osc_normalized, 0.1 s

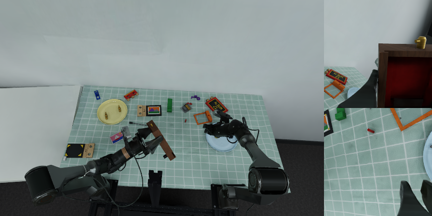R 288 -212 131, 32 32 -89, -13 -91 -38, 18. L 181 55 303, 56 -79 23, -75 -38 54, 86. Camera -141 30 1025, 53 1 -85, 6 -100 3

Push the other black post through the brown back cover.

[0.012, -0.044, -0.019, -0.029, 0.004, 0.013, 0.62, 0.000, 0.000, 0.000, 0.000, 0.000, 0.000, -0.48]
